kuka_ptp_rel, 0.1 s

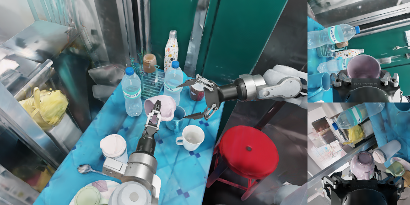R joints -86 45 25 126 160 -9 28, 422 -97 299, 65 71 -27, -55 19 -82, 101. L joints 48 -39 26 -107 -122 4 8, 470 -38 276, 55 -83 -10, -11 -19 98, 80. Camera 209 239 780, 44 -45 -78, -71 -70 0

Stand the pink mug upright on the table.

R: PTP_REL {A1 -1.30, A2 -2.28, A3 2.49, A4 0.81, A5 -0.52, A6 -1.32, A7 0.53}
R: GRIP(101.7)
L: PTP_REL {A1 -1.53, A2 0.00, A3 0.67, A4 -1.50, A5 2.14, A6 -1.24, A7 -5.75}
L: GRIP(38.2)
